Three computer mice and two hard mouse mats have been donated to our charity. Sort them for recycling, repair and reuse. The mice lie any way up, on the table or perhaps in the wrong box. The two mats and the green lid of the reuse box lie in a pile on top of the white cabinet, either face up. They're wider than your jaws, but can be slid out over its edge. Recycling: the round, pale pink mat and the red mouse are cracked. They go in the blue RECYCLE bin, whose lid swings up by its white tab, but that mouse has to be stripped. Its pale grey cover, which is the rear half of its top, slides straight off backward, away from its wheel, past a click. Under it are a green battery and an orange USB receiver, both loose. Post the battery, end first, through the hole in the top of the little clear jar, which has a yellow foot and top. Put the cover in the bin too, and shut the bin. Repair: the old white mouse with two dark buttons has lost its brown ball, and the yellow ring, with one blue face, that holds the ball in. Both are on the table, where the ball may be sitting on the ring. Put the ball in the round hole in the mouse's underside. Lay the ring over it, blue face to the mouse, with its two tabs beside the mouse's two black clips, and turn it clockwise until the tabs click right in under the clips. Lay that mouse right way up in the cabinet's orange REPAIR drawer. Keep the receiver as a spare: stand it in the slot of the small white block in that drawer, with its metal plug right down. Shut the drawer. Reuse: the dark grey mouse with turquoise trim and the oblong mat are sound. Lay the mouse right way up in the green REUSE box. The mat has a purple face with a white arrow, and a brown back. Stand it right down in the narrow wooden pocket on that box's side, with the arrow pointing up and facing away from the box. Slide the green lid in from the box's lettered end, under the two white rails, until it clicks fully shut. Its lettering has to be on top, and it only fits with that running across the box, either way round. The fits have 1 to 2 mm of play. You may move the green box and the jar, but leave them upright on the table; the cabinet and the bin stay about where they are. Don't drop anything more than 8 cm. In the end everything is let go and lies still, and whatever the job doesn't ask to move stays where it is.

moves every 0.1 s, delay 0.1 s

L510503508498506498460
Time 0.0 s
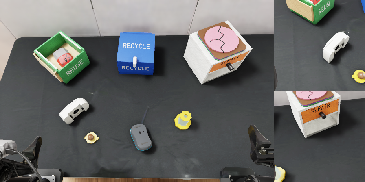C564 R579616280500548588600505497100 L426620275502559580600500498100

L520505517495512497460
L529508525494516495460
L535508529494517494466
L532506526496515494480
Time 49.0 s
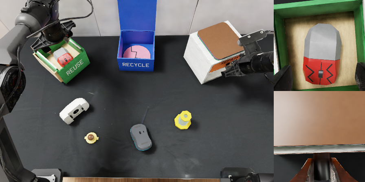C564 R581656349481587546592500539016 L423648369477596519571503571067

hold
hold
R505500487
R511500473
R516501462
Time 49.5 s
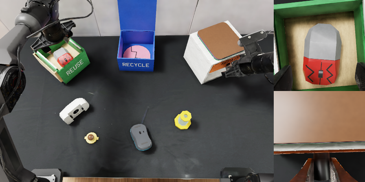C564 R583656346481587546592500539016 L423648369477596519571503571067

R517501457
R512501470
R511501471
R511501471
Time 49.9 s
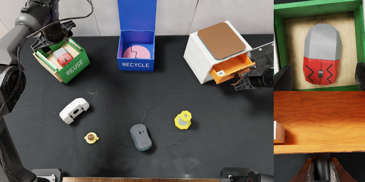C564 R587656336480586546592500539016 L423648369477596519571503571067

R511501471
R510501474
R508500478
R507500481
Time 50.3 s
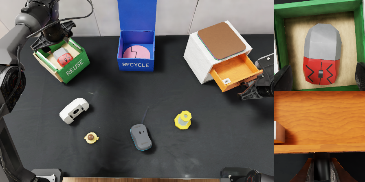C564 R591656328480586547592500539016 L423648369477596519571503571067

R506501483
R504500486
R503500488
R503500489
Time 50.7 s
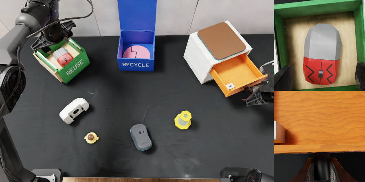C564 R592656324480586547592500539016 L423648369477596519571503571067

R503500489
R503500489
R502500490
R501500493
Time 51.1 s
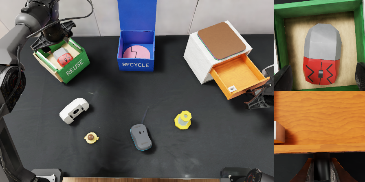C564 R593656322480586547592500539016 L423648369477596519571503571067

R501500495
R500500496
R500500497
R500500497
R500500497
R500500497
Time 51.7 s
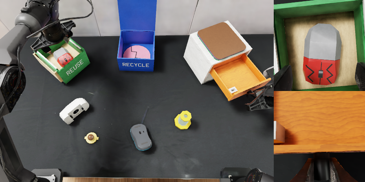C564 R594656321480586547592500539016 L423648369477596519571503571067

hold
hold
hold
R499500500499501500519
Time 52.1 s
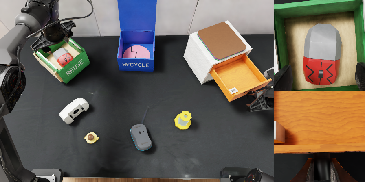C564 R594656320480586547592500539016 L423648369477596519571503571067

R499500500499500500519
R499500500499500500511
hold
hold
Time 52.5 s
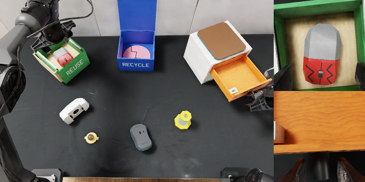C564 R594656320481586547592500538034 L423648369477596519571503571067

hold
hold
hold
R502491497
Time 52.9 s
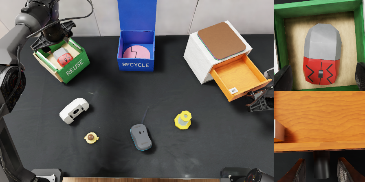C564 R594657320481587546592500539034 L423648369477596519571503571067

R504484493
R505477489
R505475486
R502483490
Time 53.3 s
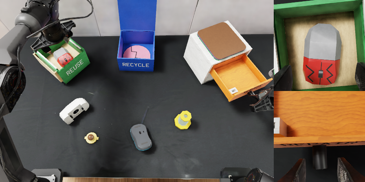C564 R595651318482587547592499539034 L423648369477596519571503571067

R500491494
R500497497
R500498499
hold
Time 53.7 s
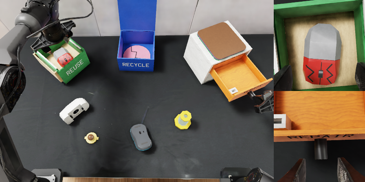C564 R596649316481587546592499539034 L423648369477596519571503571067

hold
hold
hold
hold
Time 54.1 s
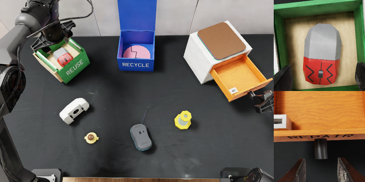C564 R596648316481587546592500539034 L423648369477596519571503571067

hold
L499511499498501499500
L500519498496501497500
L499522497496501497500
L500523496496501496500
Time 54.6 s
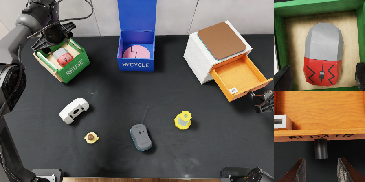C564 R596648316481587546592500539034 L423651368478596516571504571067

L501520498497501496500
L501517500497501497500
L501513500498500497500
L501511501499500497500
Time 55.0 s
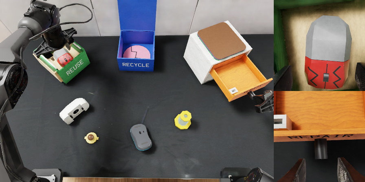C564 R596648316481587546592500539034 L423657367481597512571506570067

L501509502499500497500
L502510502499500497500
L502510503499500497500
L501509503499500497500
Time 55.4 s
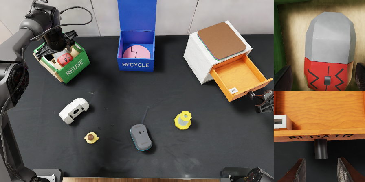C564 R596648316481587546592500539034 L423660367483598509571506570067

L501505503
L501502502
L501501502
L501500502
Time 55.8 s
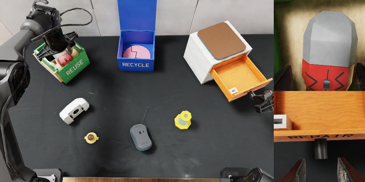C564 R596648316481587546592500539034 L423662367484598508571506570067

L501500502
L501500502
hold
hold
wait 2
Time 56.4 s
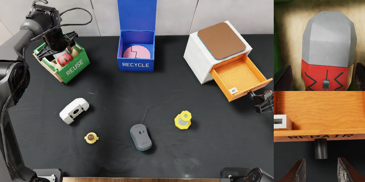C564 R596648316481587546592500539034 L423662367485599508571505570067

L500502502
L501504503
L501506503
L502507503
L501507502
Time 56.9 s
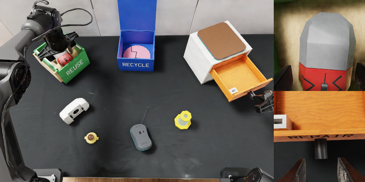C564 R596648316481587546592500539034 L423663368485599508571505570067

L501507502
L501508501
L501509500
L501507499
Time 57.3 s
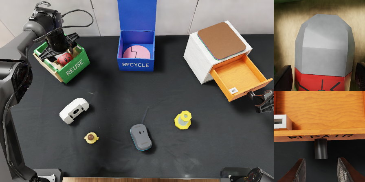C564 R596648316481587546592500539034 L423665369485599509571504570067

L501505498
L501504497
L501503497
L501503497
L501503497
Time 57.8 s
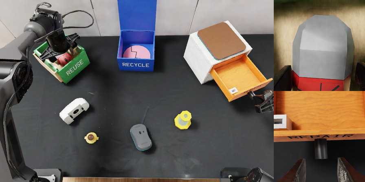C564 R596648316481587546592500539034 L423666369485598509571504570067

L500502498
hold
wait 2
L500500499500500500492
L500500499500500500492
